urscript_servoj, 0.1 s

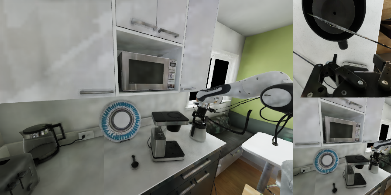R joints 15 2 -44 -113 16 113 -112, 514 -226 210, 8 20 -98, -97 26 -3, 87. Camera 130 605 618, 83 -52 -21, -53 -85 2
servoj([0.2563, 0.0389, -0.7702, -1.9670, 0.2709, 1.9695, -1.9478])
rq_move(1)

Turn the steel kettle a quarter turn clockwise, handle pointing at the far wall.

servoj([0.2293, 0.1404, -0.7762, -1.8628, 0.3417, 1.9038, -2.0873])
